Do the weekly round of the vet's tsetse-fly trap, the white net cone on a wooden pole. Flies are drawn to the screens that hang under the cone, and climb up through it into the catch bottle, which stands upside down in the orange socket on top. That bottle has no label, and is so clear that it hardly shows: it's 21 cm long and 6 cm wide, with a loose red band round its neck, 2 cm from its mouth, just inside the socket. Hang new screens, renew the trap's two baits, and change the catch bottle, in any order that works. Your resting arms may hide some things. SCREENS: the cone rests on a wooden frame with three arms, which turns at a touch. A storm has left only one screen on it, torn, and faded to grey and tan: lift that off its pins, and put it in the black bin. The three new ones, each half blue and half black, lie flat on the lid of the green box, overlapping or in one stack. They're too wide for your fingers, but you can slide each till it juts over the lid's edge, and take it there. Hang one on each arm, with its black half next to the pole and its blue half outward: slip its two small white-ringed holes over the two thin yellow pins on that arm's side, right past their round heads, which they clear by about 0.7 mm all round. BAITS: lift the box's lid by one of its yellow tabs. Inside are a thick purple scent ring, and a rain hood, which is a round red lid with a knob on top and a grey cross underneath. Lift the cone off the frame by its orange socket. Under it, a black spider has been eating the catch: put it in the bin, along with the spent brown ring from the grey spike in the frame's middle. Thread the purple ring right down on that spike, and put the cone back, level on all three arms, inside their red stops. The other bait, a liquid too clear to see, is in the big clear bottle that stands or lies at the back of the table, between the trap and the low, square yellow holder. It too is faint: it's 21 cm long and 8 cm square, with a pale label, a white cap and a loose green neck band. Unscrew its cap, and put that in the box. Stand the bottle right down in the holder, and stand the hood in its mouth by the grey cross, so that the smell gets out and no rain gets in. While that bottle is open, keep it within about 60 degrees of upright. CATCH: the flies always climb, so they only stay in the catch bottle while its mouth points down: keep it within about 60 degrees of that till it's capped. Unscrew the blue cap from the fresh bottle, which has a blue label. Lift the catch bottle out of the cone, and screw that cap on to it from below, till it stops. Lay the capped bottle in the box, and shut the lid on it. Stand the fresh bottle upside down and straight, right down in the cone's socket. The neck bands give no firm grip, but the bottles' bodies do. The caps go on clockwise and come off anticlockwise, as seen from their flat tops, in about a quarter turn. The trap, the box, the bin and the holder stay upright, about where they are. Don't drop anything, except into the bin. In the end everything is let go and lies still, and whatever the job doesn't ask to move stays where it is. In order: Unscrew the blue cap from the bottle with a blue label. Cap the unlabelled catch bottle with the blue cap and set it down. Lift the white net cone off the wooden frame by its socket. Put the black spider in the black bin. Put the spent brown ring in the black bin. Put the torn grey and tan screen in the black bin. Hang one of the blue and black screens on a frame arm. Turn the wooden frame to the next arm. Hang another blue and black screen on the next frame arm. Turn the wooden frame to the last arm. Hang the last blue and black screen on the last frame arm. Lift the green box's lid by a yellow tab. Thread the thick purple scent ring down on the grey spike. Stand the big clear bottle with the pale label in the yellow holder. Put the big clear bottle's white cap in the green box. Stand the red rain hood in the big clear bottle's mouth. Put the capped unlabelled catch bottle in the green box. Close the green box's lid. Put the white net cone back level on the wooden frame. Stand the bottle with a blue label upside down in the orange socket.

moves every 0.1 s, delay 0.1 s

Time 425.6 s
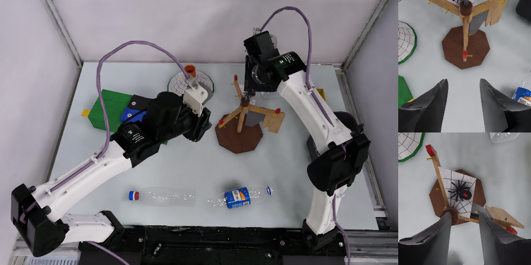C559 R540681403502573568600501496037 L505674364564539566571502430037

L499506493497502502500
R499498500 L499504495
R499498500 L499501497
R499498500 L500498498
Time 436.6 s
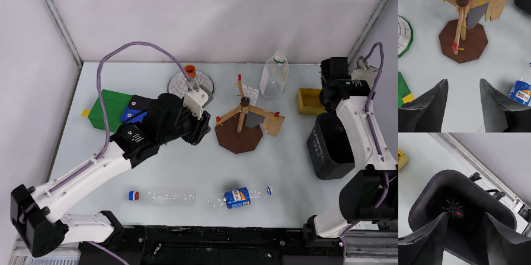C559 R612686379571561536560476423048 L505676362565542564570501428037

hold
hold
hold
hold
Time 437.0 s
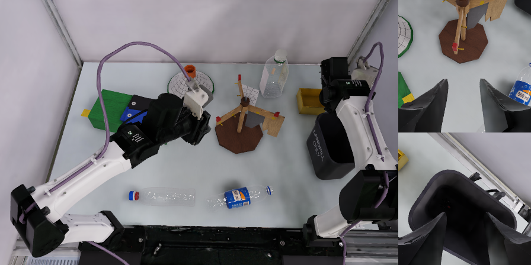C559 R612686379571561536560476424049 L505676362565542564570501428037

hold
R482498508500489503500
R464497516501478506500
R441491523503467509500
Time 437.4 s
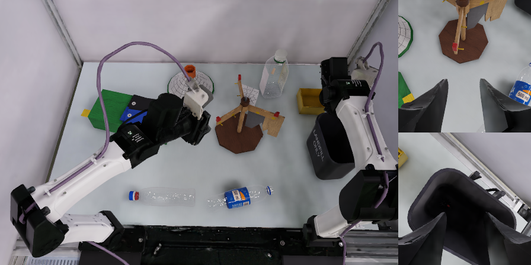C559 R610687379569562537562475426049 L505676362565542564570501428037

R425483528506460510500
R418477529508458511500
R415473531509458511500
R413470532510459511500
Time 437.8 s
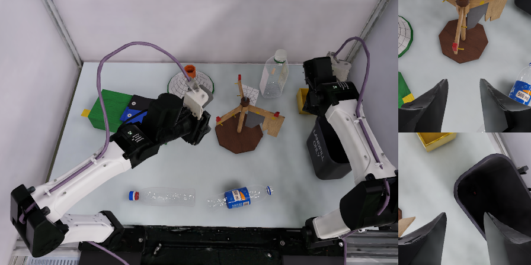C559 R589685384546568558586482453049 L505676362565542564570501428037

R411468532512459512500
R408475529512459511500
R407482526511459511500
R410494519510462509500
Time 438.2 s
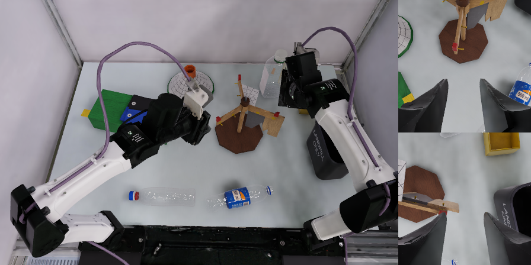C559 R564678389513566574599493489049 L505676362565542564570501428037

R414501514509464509500
R430505507508471507500
R445512502505476505500
R464510503504485503500
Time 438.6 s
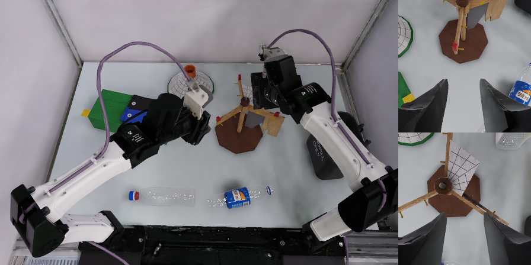C559 R541679389484563576598500521049 L505676362565542564570501428037

R477504506504491503500
R484499509505495503500
R487499508504496503500
R488500507503496503500
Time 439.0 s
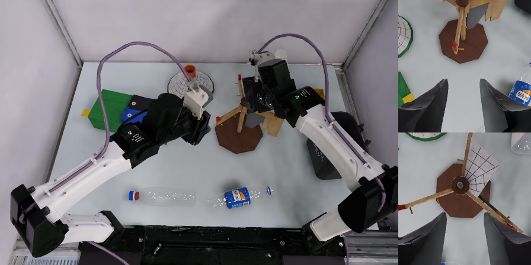C559 R537681389478563575596500528049 L505676363565542564570501428037

R489501506503496502500
R491501506503497502500
R493500504502498501500
R496499503
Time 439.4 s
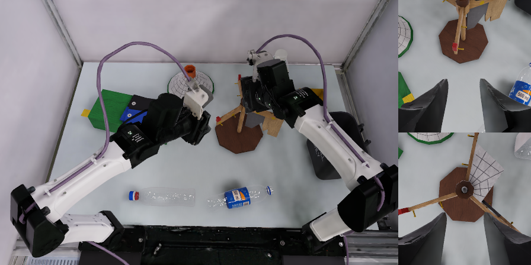C559 R535681390475561575595501530049 L505676363565542564570501428037

R498498502
R500498501
hold
hold
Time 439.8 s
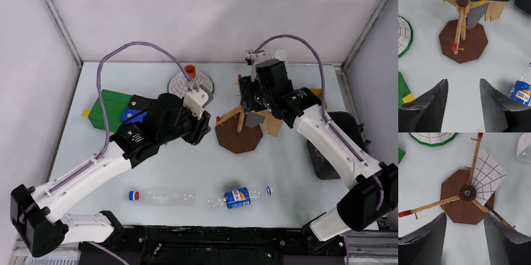C559 R534681390474560576595501531049 L505676363565542564570501428037

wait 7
R498506509501500501500
R496514518502500501500
R495520523
R495525523
R497528518500501500500
R500529515499501499500
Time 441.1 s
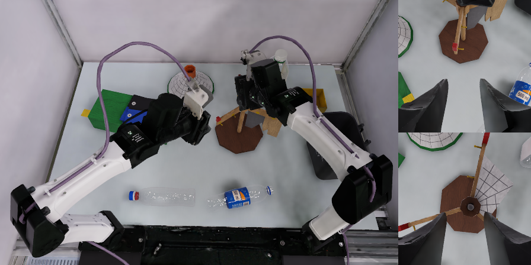C559 R531686395473560576595501532049 L505676363565542564570501428037

R501520511
R503514507
R505507504
R505505503
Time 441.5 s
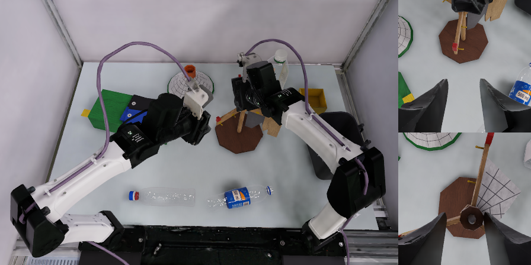C559 R530691398474561575595501532049 L505676363565542564570501428037

R505506502
R505506501
R505506501
R503503500
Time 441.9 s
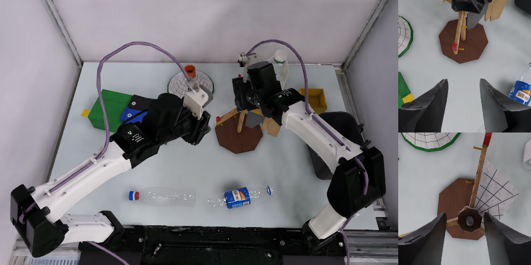C559 R531692398474560575595501531049 L505676363565542564570501428037

hold
hold
hold
R500499499500500501460
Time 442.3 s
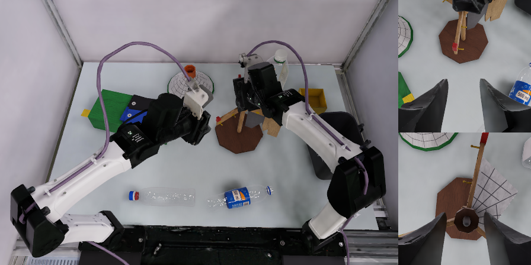C559 R532693399475560576595501531049 L505676363565542564570501428037

R500500499500500500460
R500499499500500500462
R498499498500500501471
R499499499500500501471
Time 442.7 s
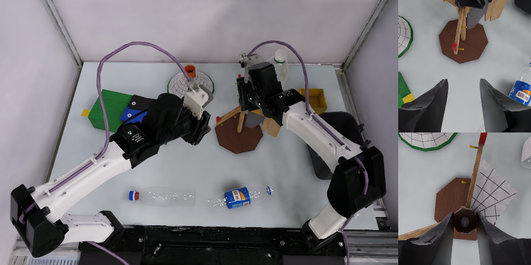C559 R532693399475560576595501531029 L505676363565542564570501428037

R499499499500500501471
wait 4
R501495498499500500490
R502490496498500499490
R502485496
R502479496
R502474497
R502473496
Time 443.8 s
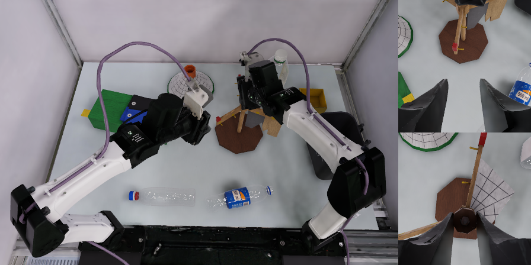C559 R532690399475561576595501531029 L505676363565542564570501428037

R502475496
R502476496
R501475498499500500490
R500474501
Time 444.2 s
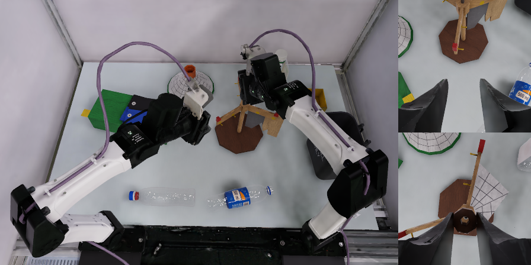C559 R532683398474560575595501532029 L505676363565542564570501428037

R500481502
R500490502
R515501504499507497490
R530505506500512495490
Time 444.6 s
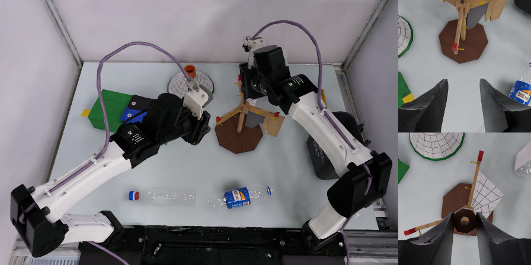C559 R532677398473558577595502532029 L505676363565542564570501428037

R548506508501519493490
R563507507502524492490
R573503502504527491490
R578498499506529491490
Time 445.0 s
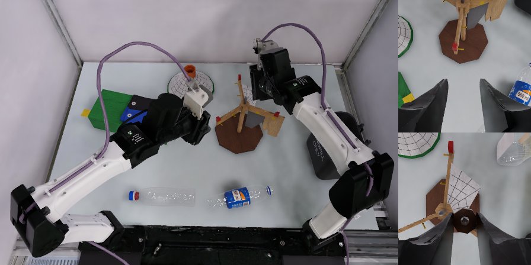C559 R544681400488561578598497518029 L505676363565542564570501428037

R580495495507530491490
R580496493507530490490
R582499487507532489490
R584501481506533488490
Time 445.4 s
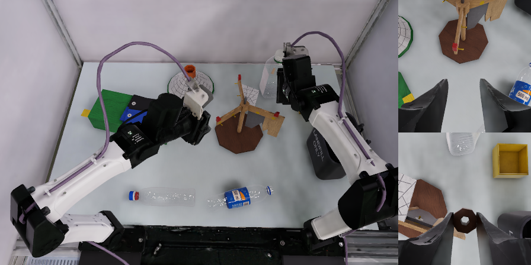C559 R567683398514559580599489491029 L505676363565542564570501428037

R583501475506533488490
R581499471506533488490
R574499467505531488490
R568500465504530488490
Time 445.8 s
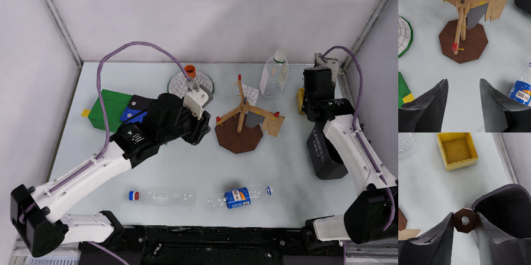C559 R591686390542554573591480463029 L505676363565542564570501428037

R555501469503525490490
R545501472502521491490
R528498483502514493490
R517496491501509495490
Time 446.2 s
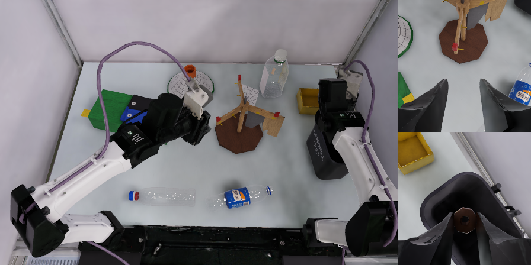C559 R606689381560550562579474444029 L505676363565542564570501428037

R510494497501506496490
R508495498501505497490
R508495498501505497490
R508495498501505497490
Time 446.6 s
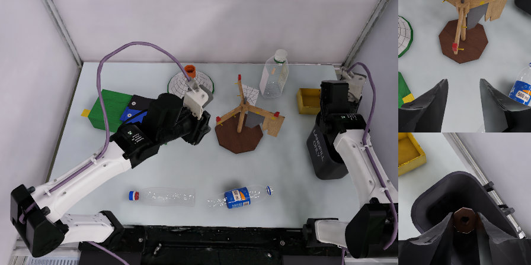C559 R608689379562549561577473442029 L505676363565542564570501428037

R507496499501504497490
R505497499501503498490
R503498500
hold
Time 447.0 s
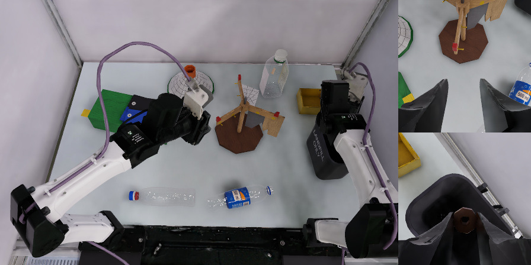C559 R610688379566546559574472439029 L505676363565542564570501428037

hold
hold
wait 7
R499500501499500500521 L514492511509505489506
R499500501499500500521 L527484523517510478506
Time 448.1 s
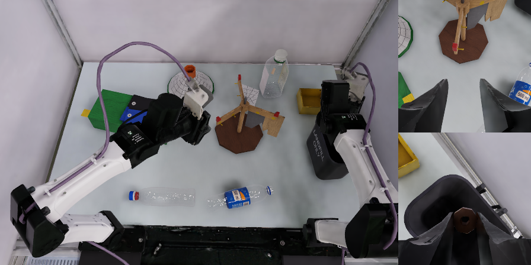C559 R610687379566546559574472439029 L505675363565541564570501428037

R499500501500500500520 L525501527520513476515
L516518527521513478511
R499498500 L502538518516511485508
R500498500 L493548509512510490500
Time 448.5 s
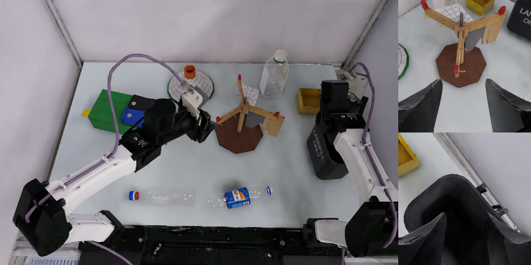C559 R610688379567546559574472439049 L509681370575521563565498424051

R500498500 L494528502509508493500
R500498500 L499507500509506495500
R487498497491484502500 L504491498508505495500
R474498493482468504500 L503493498506504497500
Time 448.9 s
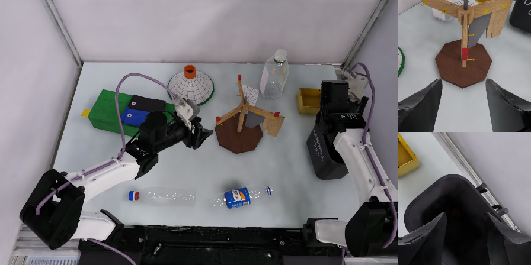C559 R610688379566547559574472439049 L506691372579513560561499421052

R463493490478455505500 L501501497502503499500
R457488486478448505500 L500506497
R454492485480445505500 L499508498
R452499486480443505500 L498508498
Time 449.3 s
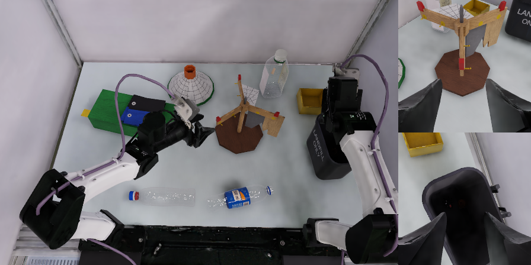C559 R601683378542557570591469471049 L507689372581508559559500419052

R449509488481441505495 L499506500
R447514490482440506495 L499504500
R446518494486439509494 L500502501
R445521497488439511500
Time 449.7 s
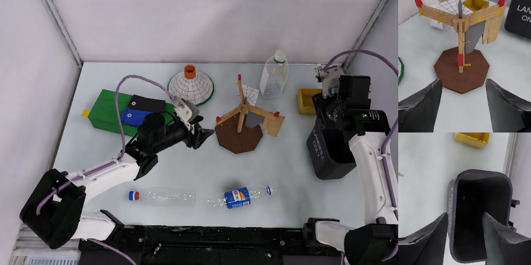C559 R589682375504569573593472522045 L507690371581509558558500419052

R446523501493440515500
R445522503497440519500
R451524506501446523500
R456525507503450527500
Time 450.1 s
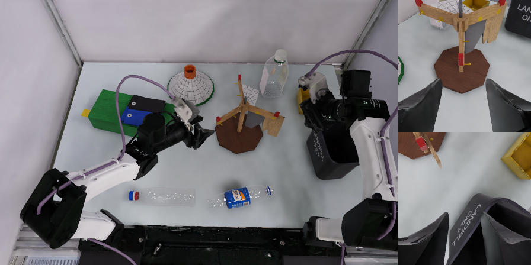C559 R579690376463573557573485566043 L507691371581509558558500419052

R466525506503462527500
R474524504502471526500
R479511499503480520500
R481501495503486515500
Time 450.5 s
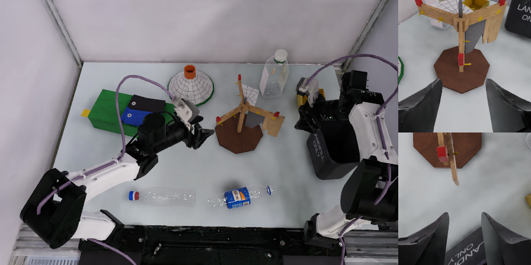C559 R574700380435564541551497586043 L507691371581509558558500419052

R482494491503490511500
R483493490501493510500
R485494490500494509500
R486495490499495509500
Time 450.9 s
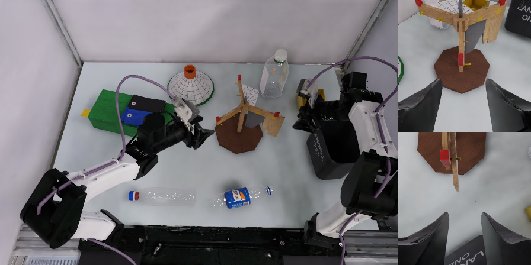C559 R573700380430560539546496589043 L507691371581509558558500419052

R488496490499496508500
R490497492499497507500
R493498494499498505500
R496500496499499503500
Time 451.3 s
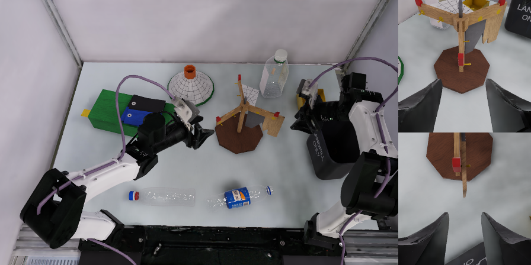C559 R571699379425556536543499590043 L507691371581509558558500419052

R498501497
R500502498
R501502499
R501502499
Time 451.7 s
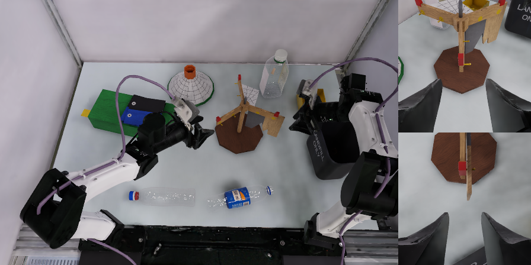C559 R570699378424554535542500591043 L507691371581509558558500419052

hold
hold
R502499501
R502499501
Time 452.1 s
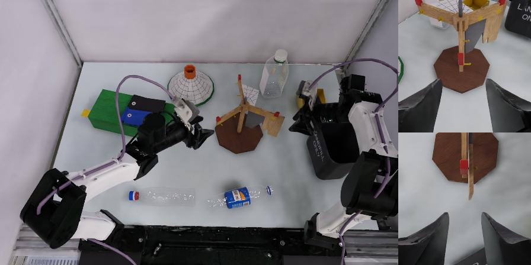C559 R570699378424555535542501591043 L507691371581510558558500419052

R501498502
R501499501
hold
R492505509501501499500 L510498507501500500500
R482512517502502499500 L520497514502499499500
R478516520502502499500 L525498518
R476518519 L525495517504499498500
R481517516501501498500 L522493514504500497500
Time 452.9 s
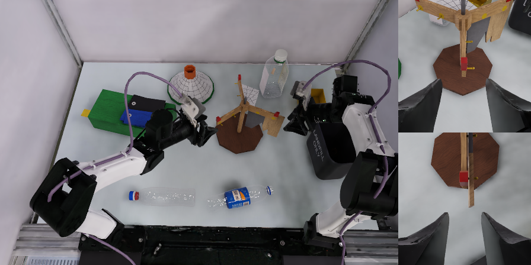C559 R565702380423554535542501591043 L511695375580513558559499419052

R483519513500501498500 L520492513504500497500
R488516509 L514490509504500497500
R493514508 L510488504504500497500
R498510507 L507485501505500496500
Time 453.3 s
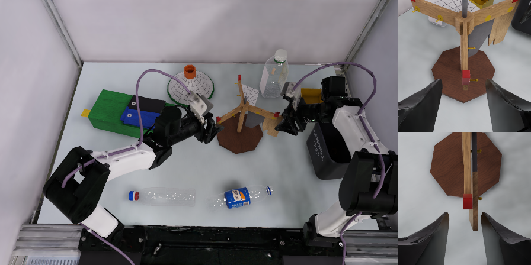C559 R560704381423554535541500591043 L515697379580515558559499419052

R500510507 L506484501505500496500
R500510505 L506485500505501496500
R500510505 L506486500504501497500
R499510504 L505488500504501497500
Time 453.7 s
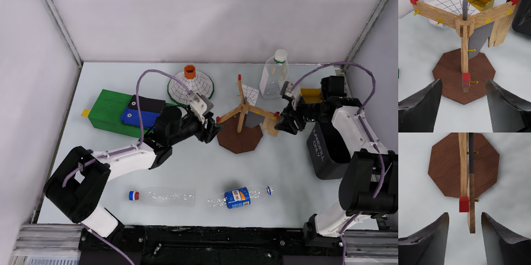C559 R560705382424554536542499591043 L516696379580513559559500419052

R499508502 L504491500503500498500
R499505501 L501495500
hold
hold
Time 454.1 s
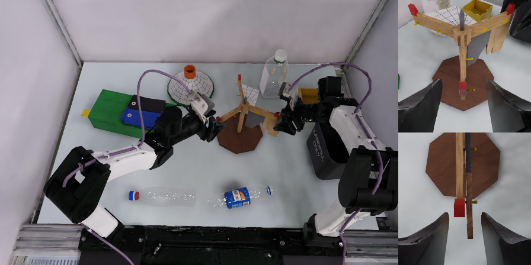C559 R560707383425555535543500591043 L517693379581509559559501419052

hold
R500499499500500501460 L499501500499500500460
R500499499500500501460 L499501500499500500460
R500499499500500501471 L499501500499500500460
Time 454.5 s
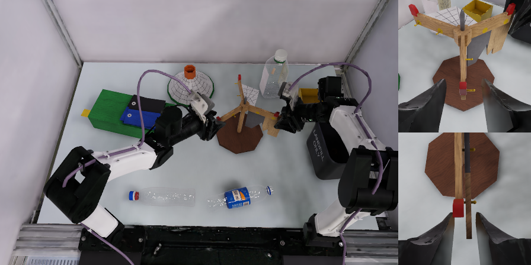C559 R560707383425555536543500590017 L517693379580509559559501419028

R500499499500500501495 L499501500500500500487
R500499499500500501495 L500501499499500500494
R500499499500500501495 L500501499500501501493
L500501499500501501493
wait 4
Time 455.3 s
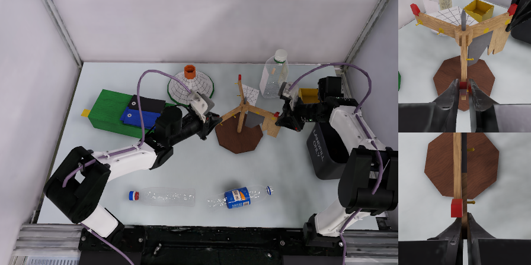C559 R560707384425555536543500590005 L517693379580509559560501420008

hold
hold
hold
hold
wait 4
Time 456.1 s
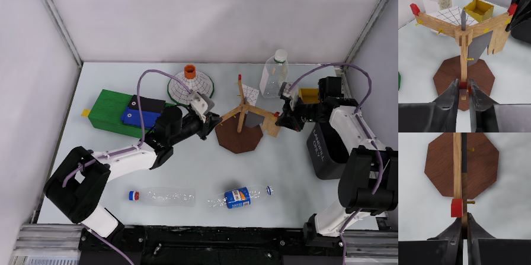C559 R560707384424555536543500590005 L517693379580509559559501420008

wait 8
R500499500
hold
hold
R501499502
R503499505
R504499507
R505499509
R506499512
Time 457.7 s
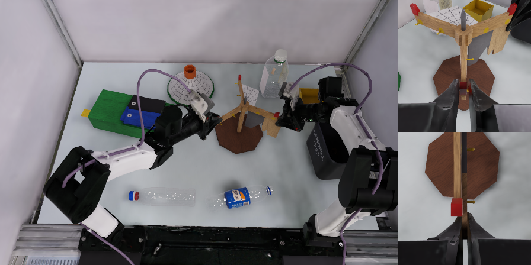C559 R560707383424554535543501590005 L517693379580509559559501419008

R507499515
R507499515
R507499514503501497495
R506499513503501497495
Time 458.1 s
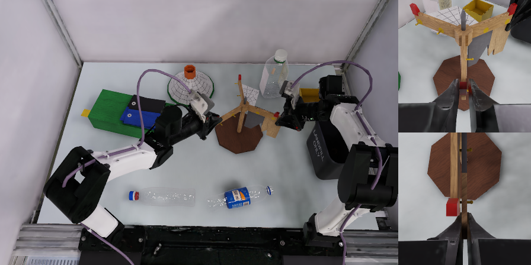C559 R560707384423554534542504591005 L517693379580509559559501419008

R506498513504501497495
R506499513504501497495
R506499513504501497495
R506499513504501497495
R506499511503501497495
R505499510504501497495
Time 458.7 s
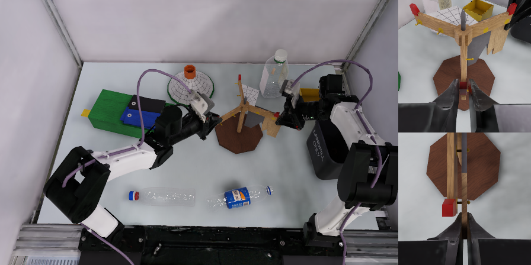C559 R560707384423554533542505590005 L517693379580509559559501419008

R505499510504501497495
R505499509504501497495
R505499509504501497495
R505499509504501497495
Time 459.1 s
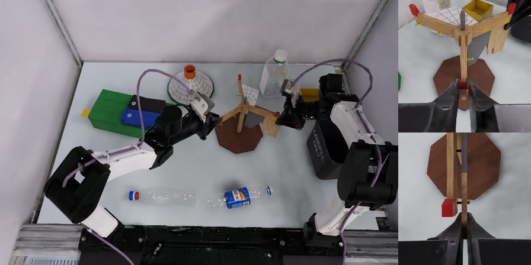C559 R560707385423554533542505590005 L517693379580509559559501419008

R504500507503501498495
R498501496
R494502490496498502495
R494502490496498503495
